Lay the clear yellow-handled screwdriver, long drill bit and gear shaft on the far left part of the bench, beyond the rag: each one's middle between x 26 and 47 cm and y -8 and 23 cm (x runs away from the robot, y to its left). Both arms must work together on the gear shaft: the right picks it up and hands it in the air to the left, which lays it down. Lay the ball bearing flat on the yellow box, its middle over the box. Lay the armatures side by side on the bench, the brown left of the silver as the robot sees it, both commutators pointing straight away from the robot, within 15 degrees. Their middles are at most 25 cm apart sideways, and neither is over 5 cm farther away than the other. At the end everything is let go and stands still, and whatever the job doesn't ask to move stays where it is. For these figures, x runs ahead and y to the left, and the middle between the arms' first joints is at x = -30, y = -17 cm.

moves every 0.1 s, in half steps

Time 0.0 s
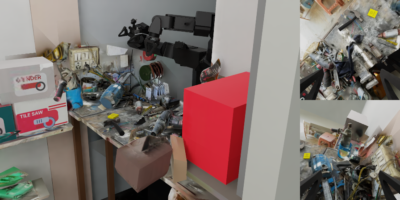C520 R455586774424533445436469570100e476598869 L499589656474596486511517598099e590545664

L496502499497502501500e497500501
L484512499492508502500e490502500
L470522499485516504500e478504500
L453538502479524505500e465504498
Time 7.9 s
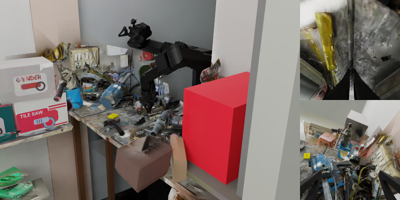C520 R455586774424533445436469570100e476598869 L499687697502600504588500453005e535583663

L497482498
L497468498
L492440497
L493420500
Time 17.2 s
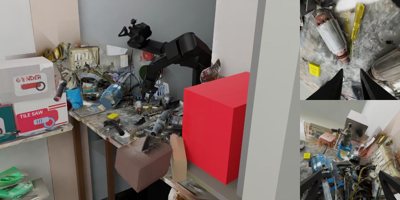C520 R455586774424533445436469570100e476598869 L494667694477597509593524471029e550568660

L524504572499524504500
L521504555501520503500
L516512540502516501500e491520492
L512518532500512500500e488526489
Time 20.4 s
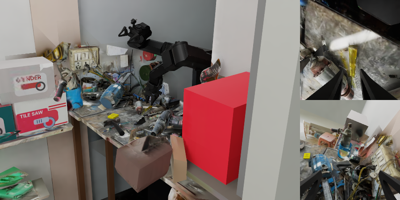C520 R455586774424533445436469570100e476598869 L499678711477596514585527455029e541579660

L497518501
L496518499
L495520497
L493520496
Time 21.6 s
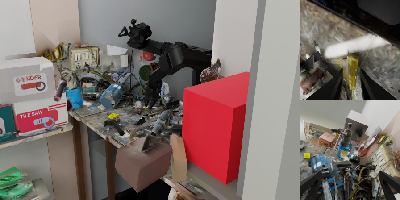C520 R455586774424533445436469570100e476598869 L497686713477596513585527454029e537583662

L493520496
L495520497e485502514
L500500500500500500500
L500500500
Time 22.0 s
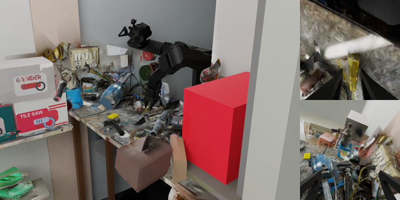C520 R455586774424533445436469570100e476598869 L497686713476596514585527455031e536583662

L498498499
hold
L497500498500500500494
L498498496500500500494e502500497
L496502495499498502473e501500498
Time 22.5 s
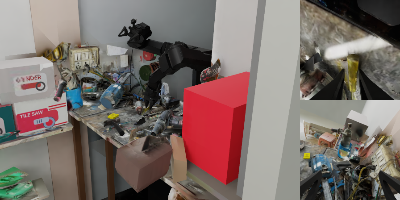C520 R455586774424533445436469570100e476598869 L497686713476596515585528455020e536583662

L497502498499498502476
L504500493500500500485
L513498492500500500486
L525480485498500499486
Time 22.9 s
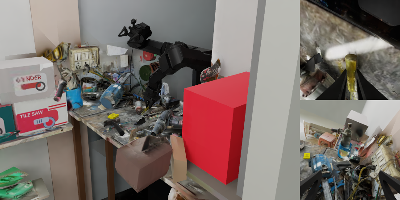C520 R455586774424533445436469570100e476598869 L498686713476596515585528454016e537582662

L532462481
L523434477
L518422481
L511434488
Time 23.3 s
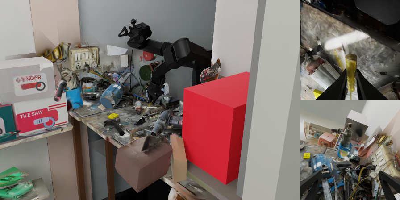C520 R455586774424533445436469570100e476598869 L503675709477596513585526454016e544574661

L506452495
L506476499
L501486498
L498490499
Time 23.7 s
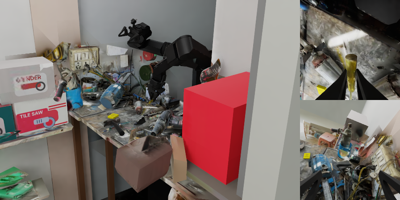C520 R455586774424533445436469570100e476598869 L504672709477596513585527454016e547571660

L497490498
L498490499
L498490499
L498492499
L498496499
hold
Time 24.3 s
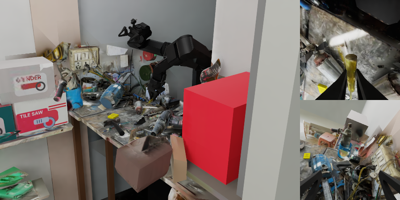C520 R455586774424533445436469570100e476598869 L504671709476596513585527454016e548570660

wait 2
L494496491500496500490
L490492483501492498490
L474486460498480499490
L457482439498470499490
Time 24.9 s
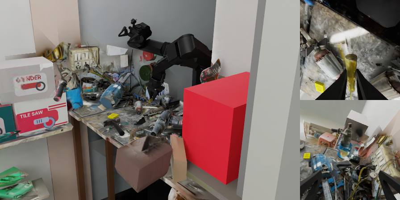C520 R455586774424533445436469570100e476598869 L502669706478597514589526461015e549569660

L463488448496480502490
L463494444494478501490
L464496439498472496490
L461496437496474499490e504504493
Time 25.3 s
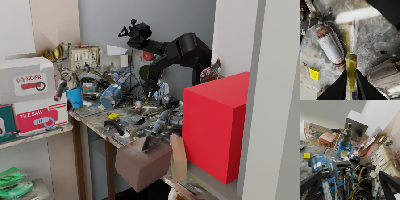C520 R455586774424533445436469570100e476598869 L496667697477597509594524475015e551568660

L457496432494472501490e503508492
L458504433498468499490
L461508440497474501490
L465512438497472498490
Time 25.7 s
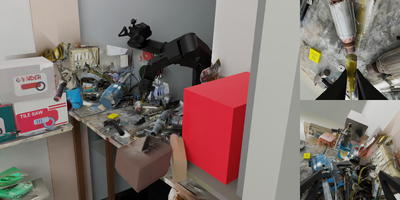C520 R455586774424533445436469570100e476598869 L488664687475597504597525493015e551568659

L466516436498468496490
L467518439497474498490
L468518440498474496490
L465518438498470496490
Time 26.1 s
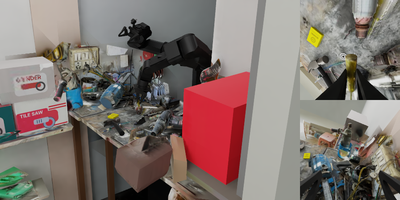C520 R455586774424533445436469570100e476598869 L482664675475597500596524513015e550569659

L464518442496476499490
L468526444497476498490
L466534440497472498490
L468536444496476499490e471538500
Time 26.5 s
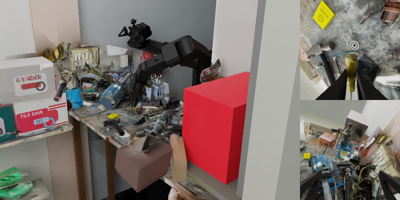C520 R455586774424533445436469570100e476598869 L476666665475597495592526529015e546573659

L472544449497478498490e471544497
L470554451498476499490
L468556454498478499490
L482540476499488497490
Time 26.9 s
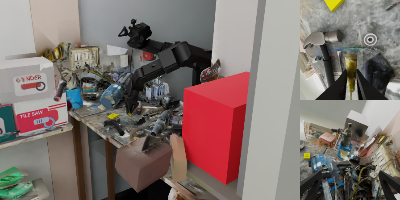C520 R455586774424533445436469570100e476598869 L470672656475597491587526542015e542580659

L489538480497492498490
L491544484497492498490
L496554488498494496490
L498552492499496494490
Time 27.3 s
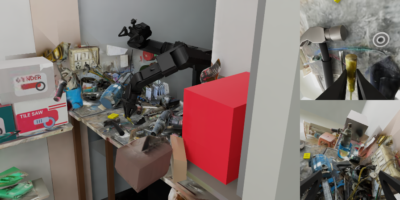C520 R455586774424533445436469570100e476598869 L468677653475596490585527546015e540584659

L497540491498496496490
L496532492
L501532496
L503534499e479512513
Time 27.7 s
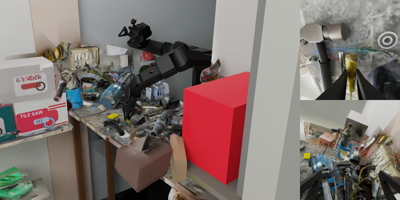C520 R455586774424533445436469570100e476598869 L468680652475596489583527548015e538586659

L503536499e478512514
L503532499
L500524500
L503524499498498496514
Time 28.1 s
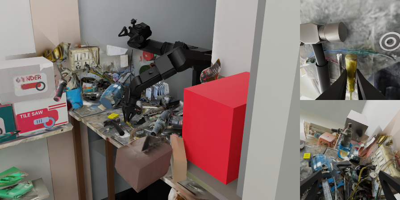C520 R455586774424533445436469570100e476598869 L467682652475596489583527548016e537587660

L504522501498500496513
L503522502499500497511
L504522501
L506522502
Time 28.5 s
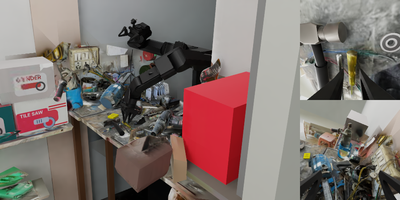C520 R455586774424533445436469570100e476598869 L468683652476596489583527549027e537587660

L503518502
L500508500
hold
hold
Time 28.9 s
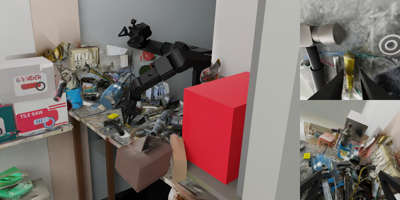C520 R455586774424533445436469570100e476598869 L468685652477597489584526548027e536588660

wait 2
L502488501
L502474501
L506446516500504500500
L509420530499506502500
L511422551499512502511
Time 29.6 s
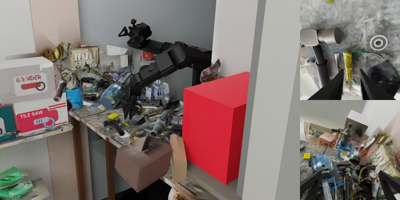C520 R455586774424533445436469570100e476598869 L469677656478597488585525545029e538582661

L518448566503514499511
L523466573505514496506
L523468576504516498510
L518464577502518501510
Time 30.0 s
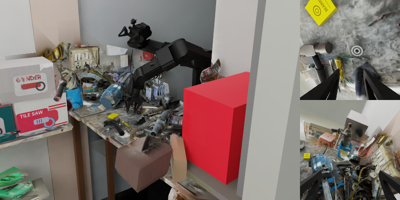C520 R455586774424533445436469570100e476598869 L474673667479597490590523538044e540576663

L520466581503518499505
L513474562503514499500e511486498
L512474564503514499510e511490498
L515474571504514501510
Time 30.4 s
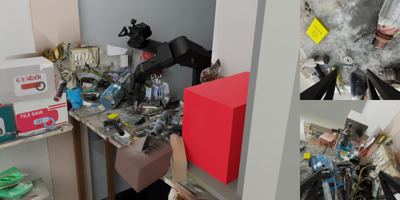C520 R455586774424533445436469570100e476598869 L476669679480598493593521530053e541573664

L524478579504518498505
L517476560503514499500
L511470563502514501510e505488503
L516470569500514500510e506492502
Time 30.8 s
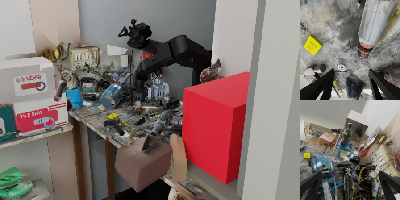C520 R455586774424533445436469570100e476598869 L480667690481598494595520523062e541572665

L518472580504516501505
L519480561504514498500
L516486552503512499506
L510486543501510503506e501504496
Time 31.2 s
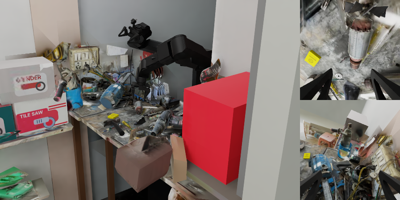C520 R455586774424533445436469570100e476598869 L483665700482598497597518516068e540571666

L511486541500512500500e500508493
L509494540504510501500
L511502530503506499500
L511498530503506499500
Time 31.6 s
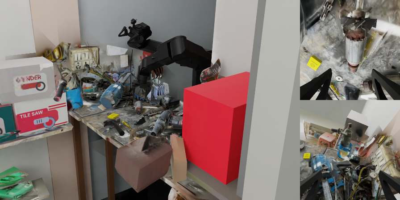C520 R455586774424533445436469570100e476598869 L484665705482598498597518513070e540573666

L507496522502506501500
L506500519e498516492
L506506519501504498500e495520489
L508510520504506498500
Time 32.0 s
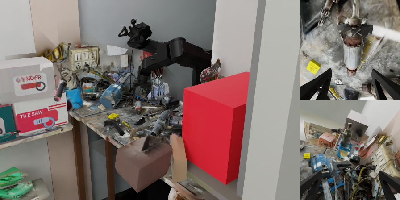C520 R455586774424533445436469570100e476598869 L485666708483598498598517512070e539575665

L505506513
L500500510
L502498511
L503496509
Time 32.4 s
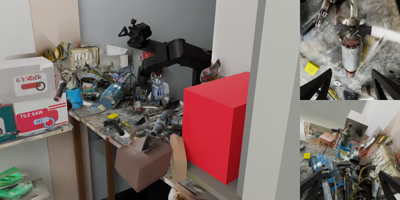C520 R455586774424533445436469570100e476598869 L485667708483599499598517511070e538576665

L502496508
L502496508
L502496508
L503496507
L502498504
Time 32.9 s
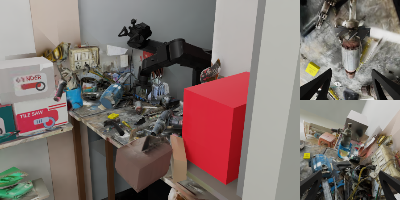C520 R455586774424533445436469570100e476598869 L485667709483599499598517510070e538576665

hold
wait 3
L497508501
L494516498500502500500
L492536497500504500500
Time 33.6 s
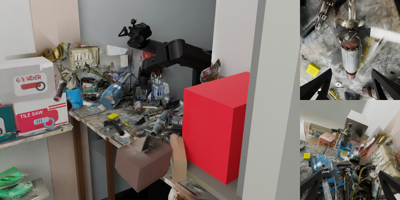C520 R455586774424533445436469570100e476598869 L485668709482598499598519507070e537577665

L491552496500506500500
L489558495
L490560493
L491548492
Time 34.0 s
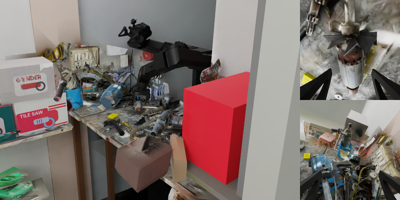C520 R455586774424533445436469570100e476598869 L483678710481598500598519504070e533584665

L494538491
L492524490
L496518492e488496514
L497510493498498499460e491492513
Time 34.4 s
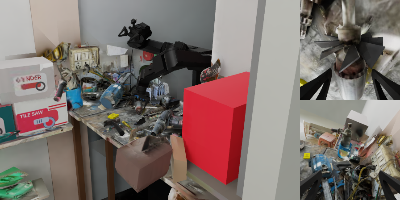C520 R455586774424533445436469570100e476598869 L483683710482598501598518505062e531587665

L498504489497498498460
L493494488497496501460
L493494488497496501460
L495496489499498502460
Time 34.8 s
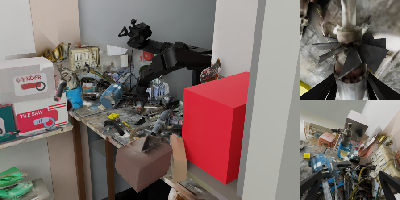C520 R455586774424533445436469570100e476598869 L483684710482598501598518505044e531587666

L495496489499498502460
L498486489
L498478492
L501456498
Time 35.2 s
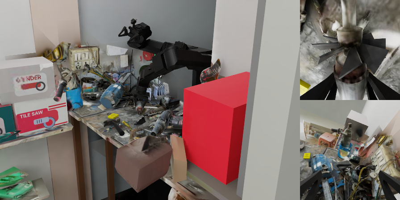C520 R455586774424533445436469570100e476598869 L483683709484599499599516505044e531585667

L503438502
L499440502
L497452505
L500474507
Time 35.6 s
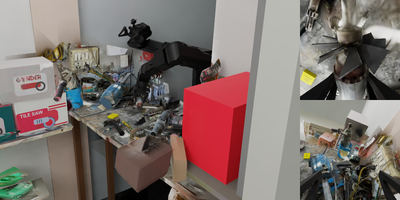C520 R455586774424533445436469570100e476598869 L484675708483599498598517505044e534580667

L500480507
L498482506
L497482505
L497482505
L496482507
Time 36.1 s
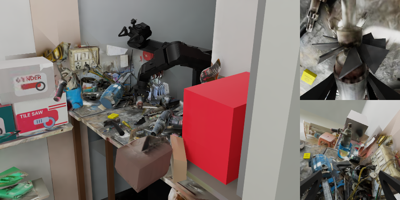C520 R455586774424533445436469570100e476598869 L484674708483598499598517505044e534579666

L497488505
L498494503
hold
hold
L502498501500504500490
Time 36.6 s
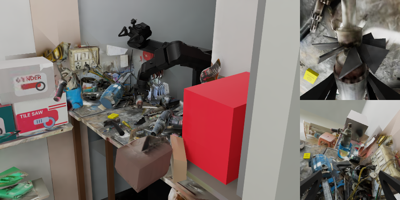C520 R455586774424533445436469570100e476598869 L484673709482598500598518505044e535579666

L503500499498508499490
L503500495498518499490
L504500493498528499490
L506500492500532500490
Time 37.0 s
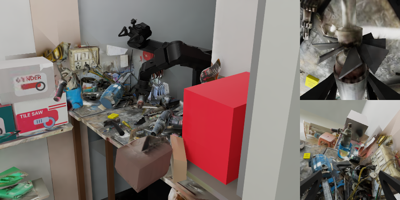C520 R455586774424533445436469570100e476598869 L487674709485599502598515488044e535579666

L501500488499534502490
L502500489500532500490
L504504493500534500490
L506508495501534498490
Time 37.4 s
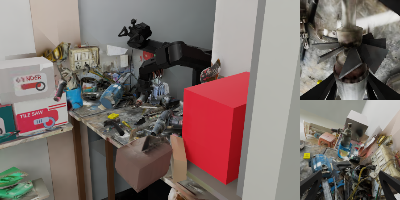C520 R455586774424533445436469570100e476598869 L488672707485599505591516461044e537579664

L512512496502532497490
L513514499504534498490
L516514501504536498490
L521514502504536498490e506506492
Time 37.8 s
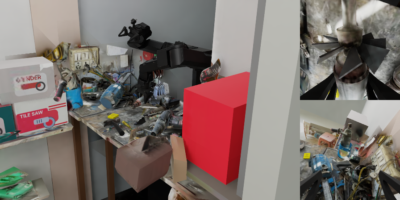C520 R455586774424533445436469570100e476598869 L489673705486599510578517440044e539582660

L521512505504536498490e504496498
L523514494498534496490
L518516491497534501490
L514526493500522500490
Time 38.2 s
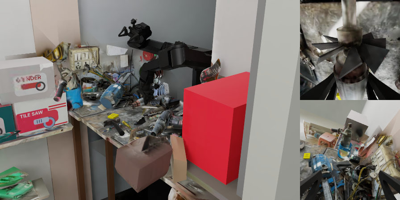C520 R455586774424533445436469570100e476598869 L490674705487598514561519423044e540582659

L518534495499512497490
L514538497499508494490e486504510
L514538497499506494490e485504512
L510528492496504495490
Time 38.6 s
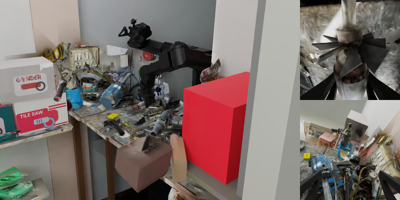C520 R455586774424533445436469570100e476598869 L492679704489598515558519420044e540582659

L502518501
L502522501
L503528502
L507534504e480506515
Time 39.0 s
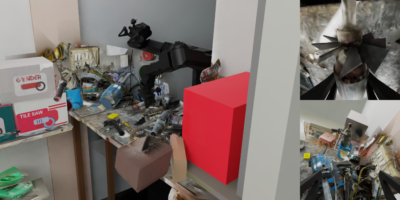C520 R455586774424533445436469570100e476598869 L492680704488598516557520420044e540582659

L507530504498504496528e482504516
L508522498496502495528
L501510498498500499525
L503512499498500499506
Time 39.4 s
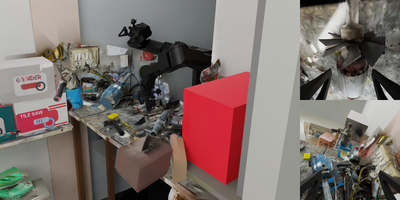C520 R455586774424533445436469570100e476598869 L492681705488598515556519419070e538582661

L506512499
L507514500
L507514500
L504512501
L504510501
L504510501
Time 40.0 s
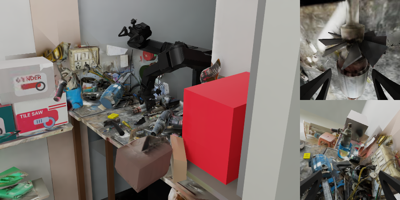C520 R455586774424533445436469570100e476598869 L492682705488598515556519419071e538583661

L504508501
L503506499
hold
hold
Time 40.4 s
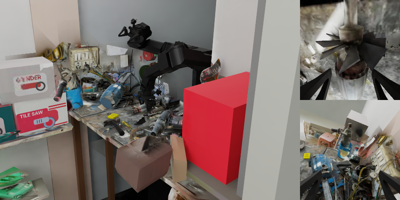C520 R455586774424533445436469570100e476598869 L493682705489598515556518419071e538583661

hold
R504502498504500498500 L500488500
R508504496509500497500 L501474498
R517504490517496497500 L500446486500498500500
R521504483522494496500 L498422474499494502500
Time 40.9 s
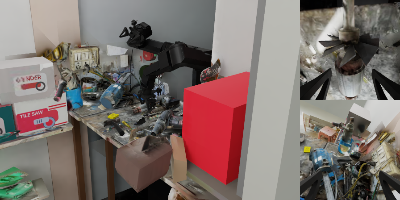C520 R457589774425542448434464566100e475596867 L494679703492599514557516420071e539580661

R515500486515496496500e501460488 L492428476498494506500
R515500486515496496491e507452490 L495442465501488503500
R516504494523498494491 L502450451503482499500
R519508486523496491500 L494444438502480501500
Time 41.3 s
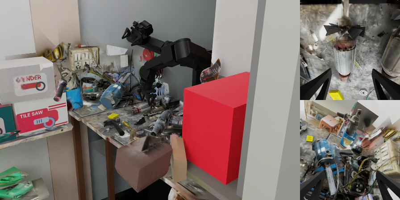C520 R461591771430552452430459558090e476588864 L494669697492599514563516424071e546574659

R515508478519496494500 L489444427501476503500
R512514475519496494500 L490454426499474502500
R514520473521496490500e501444467 L495456422500472500500
R507508483512498496500 L494466445499480502500
